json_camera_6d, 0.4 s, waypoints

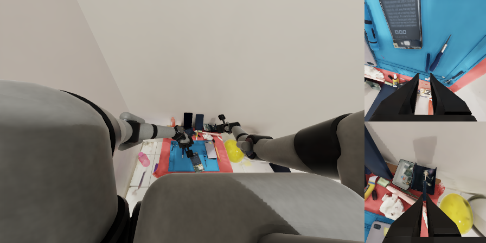R 310 63 884, -18 12 98, 97 -15 20, 7. L 27 185 764, 6 56 83, -96 27 -11, 24. Base. Camera 732, 0 -71 -71
{"right": {"position": [0.310, 0.063, 0.884], "rotation": [-0.170, -0.981, 0.092, 0.969, -0.149, 0.197], "gripper": 0.007}, "left": {"position": [0.027, 0.185, 0.764], "rotation": [0.288, 0.782, -0.553, -0.956, 0.272, -0.113], "gripper": 0.024}, "base": [0.000, 0.000, 0.000]}

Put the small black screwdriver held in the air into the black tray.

{"right": {"position": [0.322, 0.056, 0.889], "rotation": [-0.169, -0.982, 0.084, 0.976, -0.154, 0.157], "gripper": 0.002}, "left": {"position": [0.025, 0.192, 0.768], "rotation": [0.227, 0.785, -0.576, -0.974, 0.184, -0.133], "gripper": 0.025}, "base": [0.000, 0.000, 0.000]}
